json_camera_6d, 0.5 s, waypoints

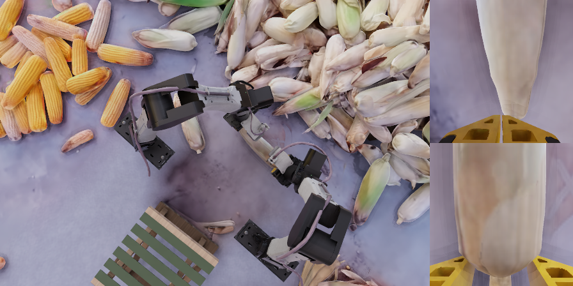R 234 82 1148, -25 -21 95, 70 -71 3, 39. L 96 -75 1124, 14 25 96, -73 68 -7, 0. Camera 1186, -1 -10 -99
{"right": {"position": [0.234, 0.082, 1.148], "rotation": [-0.669, -0.671, -0.320, 0.701, -0.712, 0.027], "gripper": 0.039}, "left": {"position": [0.096, -0.075, 1.124], "rotation": [0.670, 0.690, -0.274, -0.730, 0.680, -0.072], "gripper": 0.000}}

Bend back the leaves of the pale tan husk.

{"right": {"position": [0.233, 0.086, 1.147], "rotation": [-0.711, -0.650, -0.269, 0.693, -0.712, -0.112], "gripper": 0.000}, "left": {"position": [0.082, -0.073, 1.119], "rotation": [0.698, 0.662, -0.272, -0.702, 0.709, -0.076], "gripper": 0.000}}
